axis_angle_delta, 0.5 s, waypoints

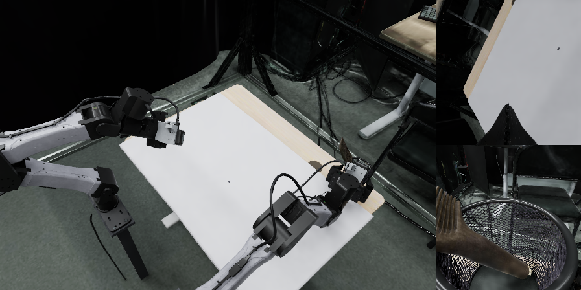R 710 -189 67, 95 22 -21, 23 -97 2, 94. L 264 176 254, 79 -16 -58, -59 -46 -67, 0. Camera -49 -412 953, 40 52 -75, 79 -61 0

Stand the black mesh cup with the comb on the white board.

right position: 1.4 0.5 -1.8; rotation: 0.05 1.00 -0.05 2.5; gripper: 9.4
left position: 0.0 0.0 0.0; rotation: 0.07 0.14 0.99 0.4
